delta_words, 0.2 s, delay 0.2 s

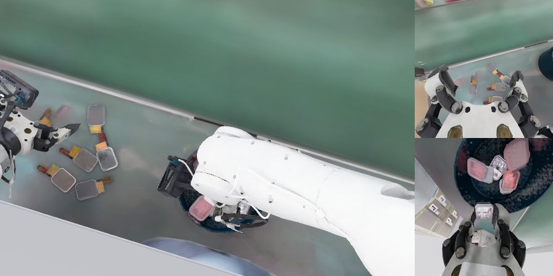R 49 1121 90, 7 99 -15, 39 12 92, 37. L -292 1075 266, 43 59 68, 85 0 -53, 120. Camera 1225, 0 98 19, 100 0 0

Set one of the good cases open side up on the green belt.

R right 2 away 1 tipaway 0 close 13
